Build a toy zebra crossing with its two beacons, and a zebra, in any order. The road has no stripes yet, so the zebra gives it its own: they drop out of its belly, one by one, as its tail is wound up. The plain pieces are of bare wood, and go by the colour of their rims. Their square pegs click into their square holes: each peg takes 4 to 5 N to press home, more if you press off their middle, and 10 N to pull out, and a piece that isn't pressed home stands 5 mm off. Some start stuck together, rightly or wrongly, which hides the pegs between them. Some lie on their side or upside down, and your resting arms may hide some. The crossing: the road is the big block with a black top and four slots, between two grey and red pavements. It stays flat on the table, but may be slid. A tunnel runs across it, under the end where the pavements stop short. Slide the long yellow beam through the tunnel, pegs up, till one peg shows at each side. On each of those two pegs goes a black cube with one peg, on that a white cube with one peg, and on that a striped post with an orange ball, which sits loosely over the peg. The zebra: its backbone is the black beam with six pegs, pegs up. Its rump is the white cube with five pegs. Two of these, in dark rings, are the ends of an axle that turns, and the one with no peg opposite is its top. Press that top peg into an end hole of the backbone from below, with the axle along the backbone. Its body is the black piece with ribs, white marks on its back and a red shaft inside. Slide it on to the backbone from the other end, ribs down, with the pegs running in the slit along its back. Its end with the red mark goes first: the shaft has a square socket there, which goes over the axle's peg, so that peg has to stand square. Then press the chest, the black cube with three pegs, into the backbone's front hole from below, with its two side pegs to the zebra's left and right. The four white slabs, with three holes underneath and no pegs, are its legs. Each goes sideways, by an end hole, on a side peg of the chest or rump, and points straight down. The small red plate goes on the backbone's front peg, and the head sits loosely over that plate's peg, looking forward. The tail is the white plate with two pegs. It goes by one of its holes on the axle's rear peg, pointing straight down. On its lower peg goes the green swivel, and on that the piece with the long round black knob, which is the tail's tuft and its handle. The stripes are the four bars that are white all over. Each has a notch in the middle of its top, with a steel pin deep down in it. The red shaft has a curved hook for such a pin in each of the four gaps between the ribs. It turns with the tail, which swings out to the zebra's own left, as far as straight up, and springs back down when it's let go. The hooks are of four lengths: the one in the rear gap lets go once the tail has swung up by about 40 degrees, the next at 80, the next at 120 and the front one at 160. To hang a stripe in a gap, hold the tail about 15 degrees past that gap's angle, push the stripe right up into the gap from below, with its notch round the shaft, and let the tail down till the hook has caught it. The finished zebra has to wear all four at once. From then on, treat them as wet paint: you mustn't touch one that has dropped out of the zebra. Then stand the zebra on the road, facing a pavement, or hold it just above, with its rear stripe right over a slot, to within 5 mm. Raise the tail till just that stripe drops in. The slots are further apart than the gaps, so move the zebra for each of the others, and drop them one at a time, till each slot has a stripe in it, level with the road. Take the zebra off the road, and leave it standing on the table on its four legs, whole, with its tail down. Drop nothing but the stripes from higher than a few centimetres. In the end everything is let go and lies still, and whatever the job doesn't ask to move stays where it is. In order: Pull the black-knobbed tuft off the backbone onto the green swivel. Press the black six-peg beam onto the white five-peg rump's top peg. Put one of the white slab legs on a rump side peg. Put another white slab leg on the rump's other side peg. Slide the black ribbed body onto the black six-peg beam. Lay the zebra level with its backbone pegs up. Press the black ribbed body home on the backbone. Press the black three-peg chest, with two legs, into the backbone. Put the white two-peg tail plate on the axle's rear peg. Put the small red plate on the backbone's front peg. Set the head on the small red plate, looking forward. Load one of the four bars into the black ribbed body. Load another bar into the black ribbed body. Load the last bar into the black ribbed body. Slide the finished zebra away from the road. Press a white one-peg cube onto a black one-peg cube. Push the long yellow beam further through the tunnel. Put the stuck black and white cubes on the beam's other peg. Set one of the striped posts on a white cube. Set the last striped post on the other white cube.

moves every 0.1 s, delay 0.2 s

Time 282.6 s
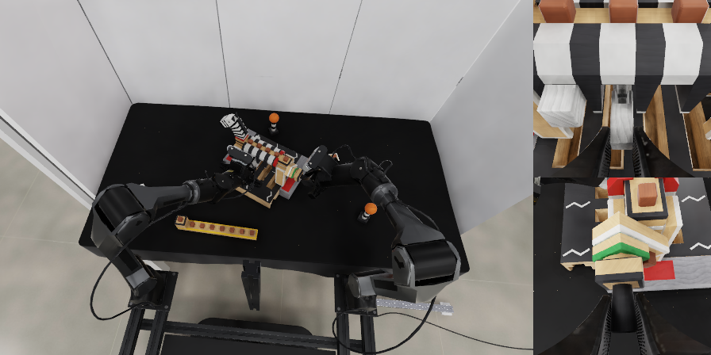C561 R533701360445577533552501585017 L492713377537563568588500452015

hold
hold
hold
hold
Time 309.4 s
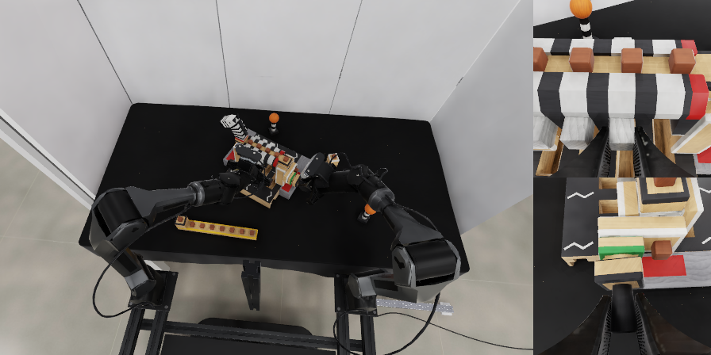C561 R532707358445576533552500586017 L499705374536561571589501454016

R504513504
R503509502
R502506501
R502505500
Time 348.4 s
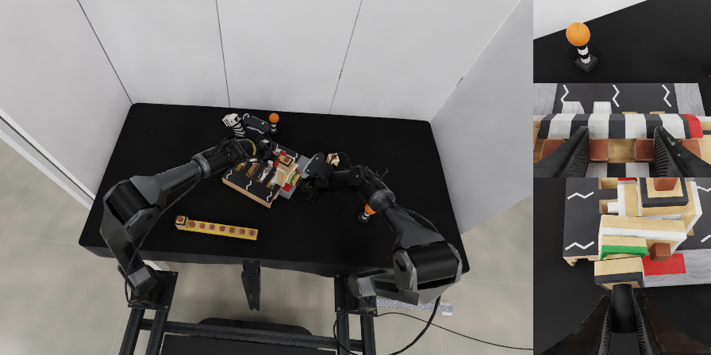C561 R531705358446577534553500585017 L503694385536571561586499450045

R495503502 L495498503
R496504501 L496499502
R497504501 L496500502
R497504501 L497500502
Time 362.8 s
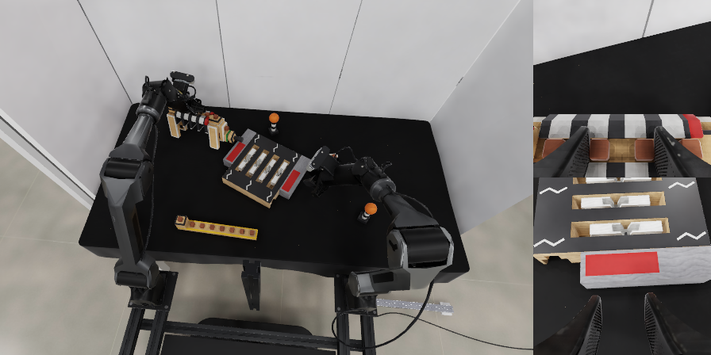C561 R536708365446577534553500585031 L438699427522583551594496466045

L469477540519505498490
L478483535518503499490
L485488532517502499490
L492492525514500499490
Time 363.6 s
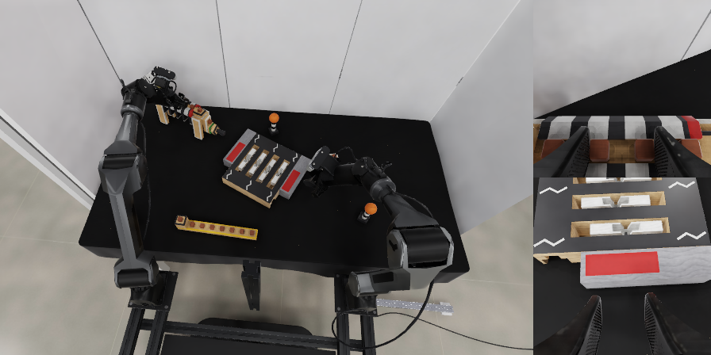C561 R536708365446577534553500585031 L427703440530573561590499457045

L494498510505497500490
L494498510504497500490
L494498510504497500490
L494498510504497500490
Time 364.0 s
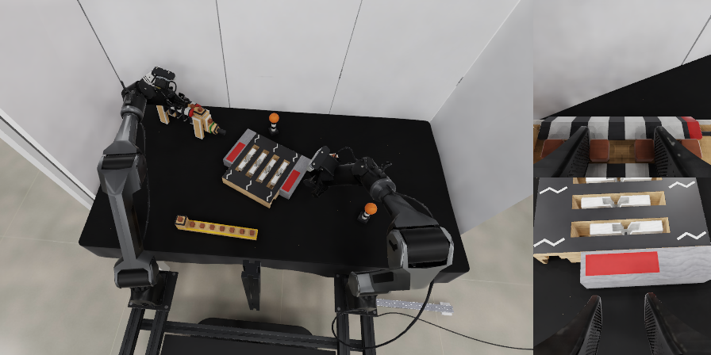C561 R536708365446577534553500585031 L427703440530573562590499457045

L494498510504497500490
L495498509504497500490
L495498508504498500490
L496499504
L497499502
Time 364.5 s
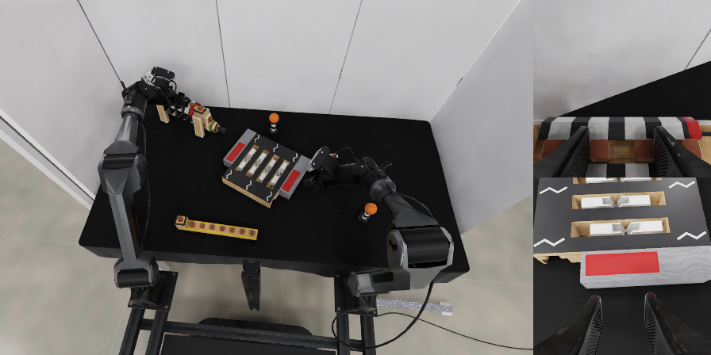C561 R536708365446577534553500585031 L426703442530571564591499459045

L497499500
L498499500
L498499500
L498499500
L498499500
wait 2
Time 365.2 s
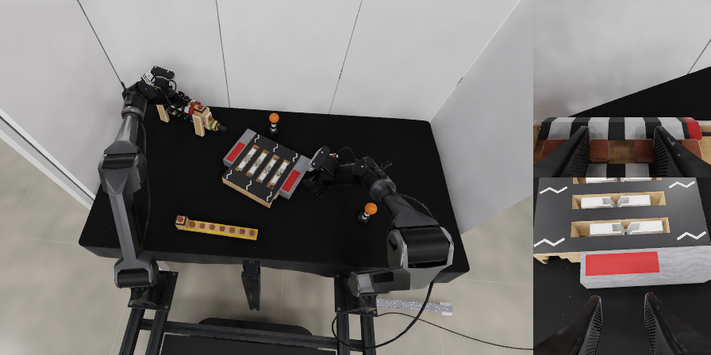C561 R536708365446577534553500585031 L426703443530570565591499459045

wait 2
L498500499
L498500499
L498500497502500500490
L498500496503500499490
L497500495504500499490
L497500495504500499490
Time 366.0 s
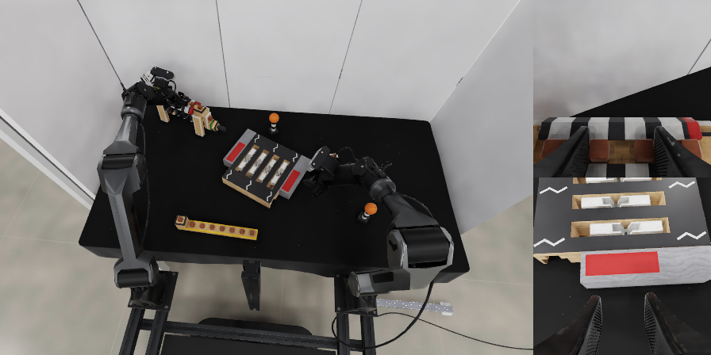C561 R536708365446577534553500585031 L426703442530568566591499459045

L497500495504500499490
L497500495504500499490
L498500495503500499490
L498499496
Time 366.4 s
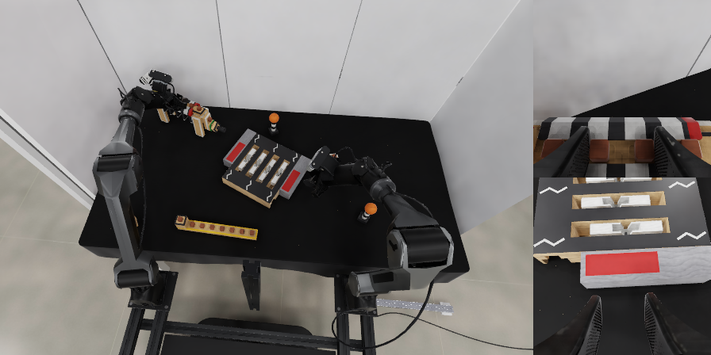C561 R536708365446577534553500585031 L425704441532565569591499459045

L499499497501500500514
L499499498501500500513
L499499499500500500511
L505495499
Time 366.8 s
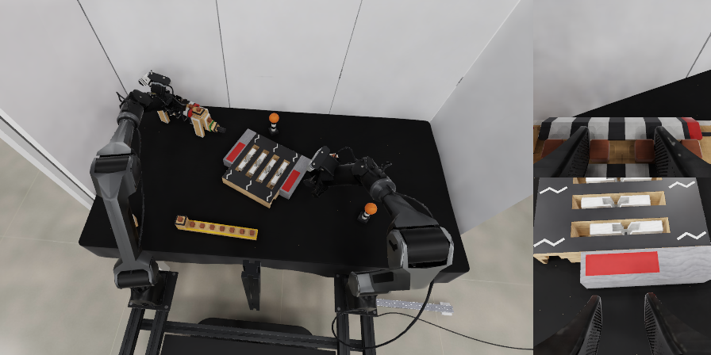C561 R536708365446577534553500585031 L423705440530564571592501460056

L506493499
L506493499
L505491498
L504489497
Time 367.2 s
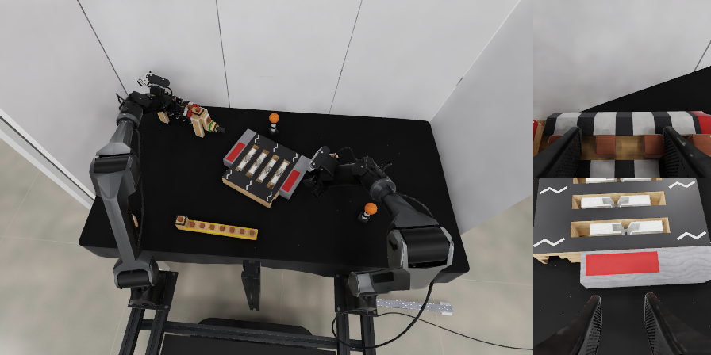C561 R536708365446577534553500585031 L423705440530564571592502460056

L501480490
L498471485
L490470468497499502500
L482472454495497504500
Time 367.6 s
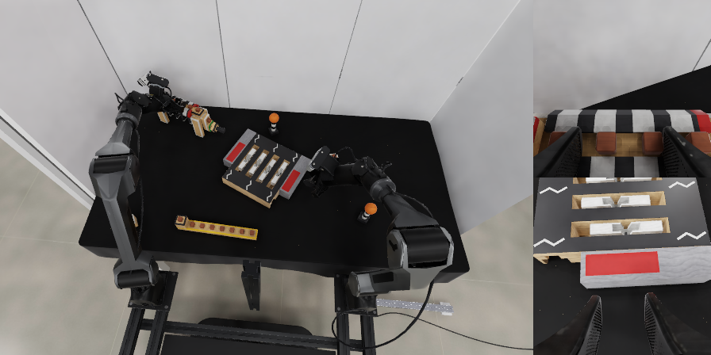C561 R536708365446577534553500585031 L422704438530565570592500460056

L475487436489493506500
L471501425486491506500
L471511418483487505500
L472515416483485504500
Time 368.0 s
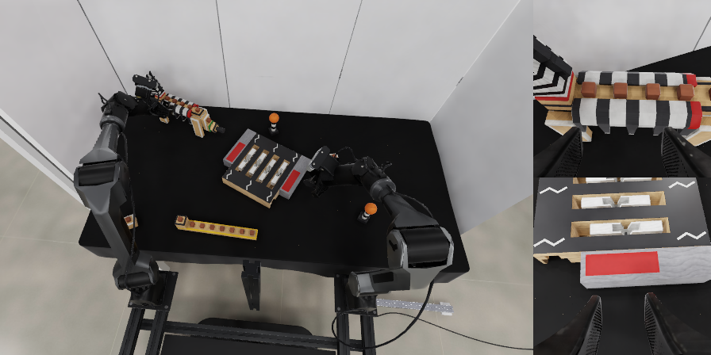C561 R536708365446577534553500585031 L413698421521573565594503467056

L475516415484482503500
L477515414485480502500
L481515413487478500500
L483514413488477499500
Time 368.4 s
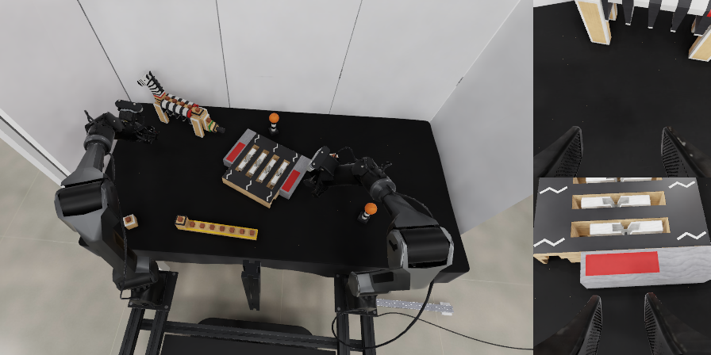C561 R536708365446577534553500585031 L402704393505585553599503485056

L488516412490475498505
L492517412491474497505
L498520412492474496500
L502521413493474496500
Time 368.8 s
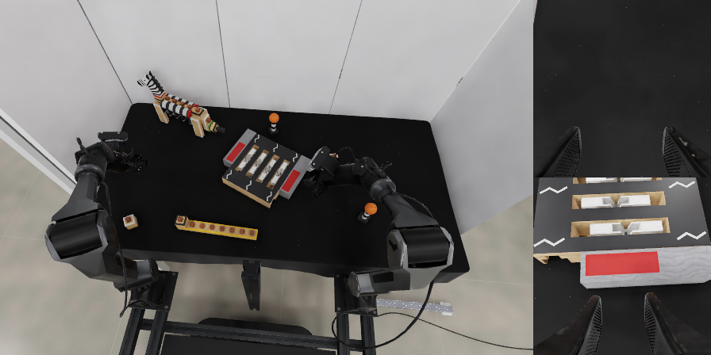C561 R536708365446577534553500585031 L396709364492591541599503512061

L507522421495478496500
L510521430496481496500
L509516452498488497500
L509510470499493498500
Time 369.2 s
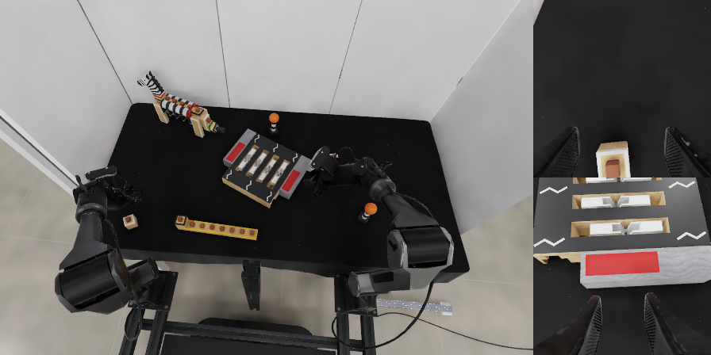C561 R536708365446577534553500585031 L396716337485593532593501538061

L506504486
L505502494
L504501497
L504500497
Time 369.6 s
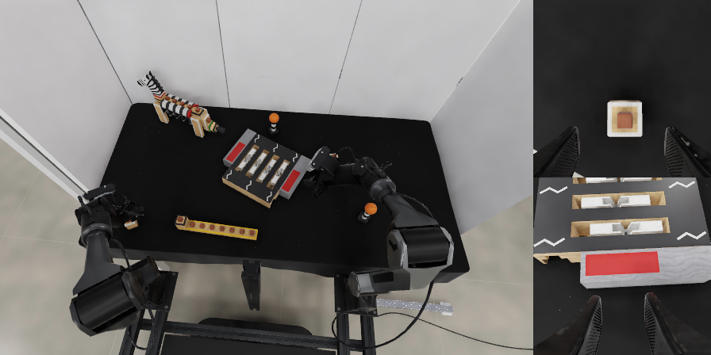C561 R536708365446577534553500585031 L397718331484594531590501544061

L504500498
L504500498
L504501498
L503501498
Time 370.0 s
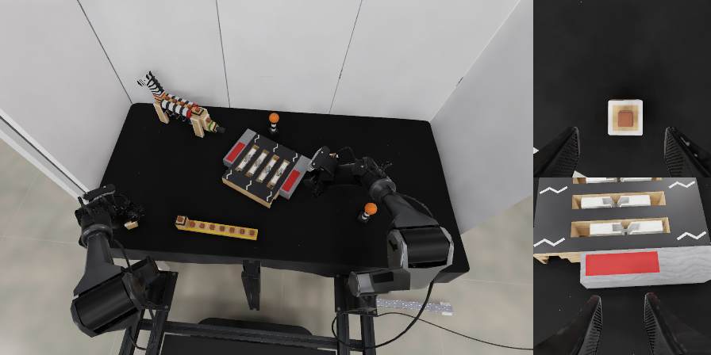C561 R536708365446577534553500585031 L397718330484594531590501544061

L502500499
hold
hold
hold
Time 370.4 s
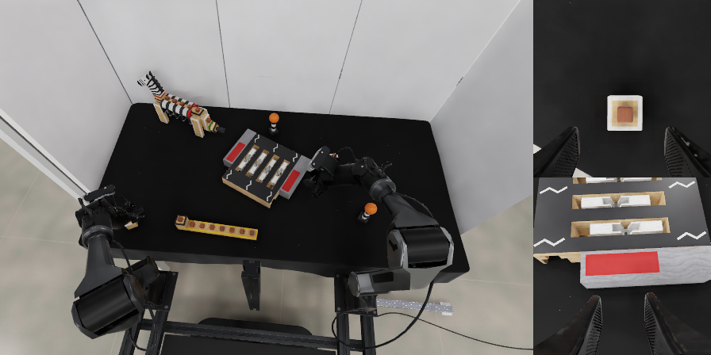C561 R536708365446577534553500585031 L398719329485594530590501544061

hold
L500503503
L499507505
L498515508
L495522511
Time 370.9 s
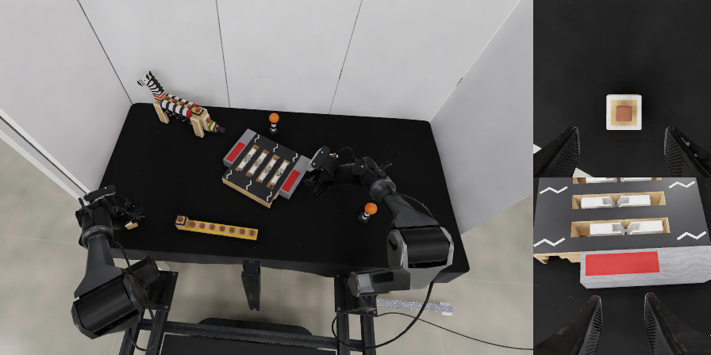C561 R536708365446577534553500585031 L398719330485594531590500544061

L494526512
L493526512
L495521510
L496517509
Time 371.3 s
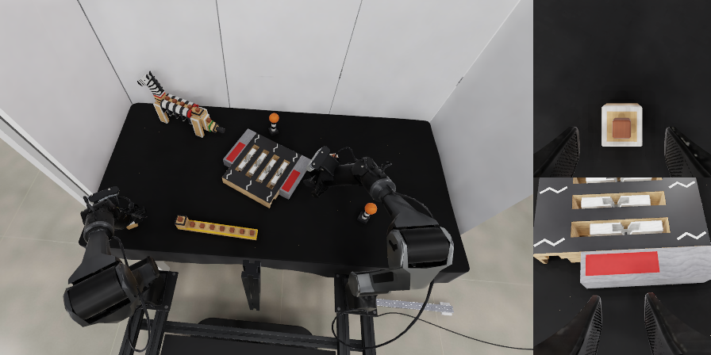C561 R536708365446577534553500585031 L397726332485594530590501544061

L497512506
L497507505
L498505503
L499503502
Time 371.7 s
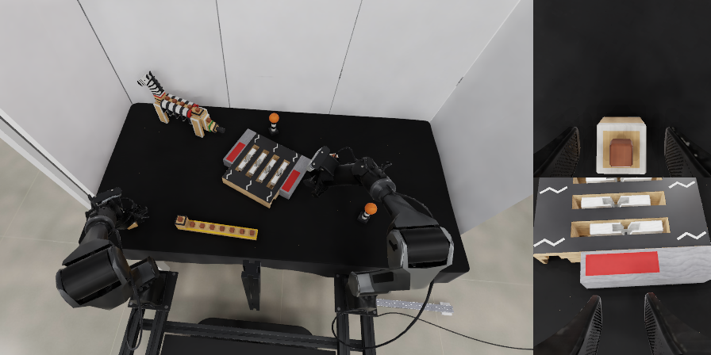C561 R536708365446577534553500585031 L396730334485594530590500544061

L499503501
L499503501
L499503501500501500460
L499502501500501500460
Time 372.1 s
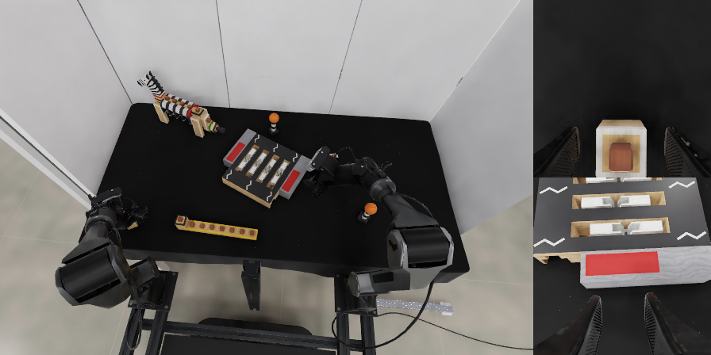C561 R536708365446577534553500585031 L396731334485594531590500544061

L499501501500500500460
L499500500500500500470
L499500500500500500470
L499500500500500500470
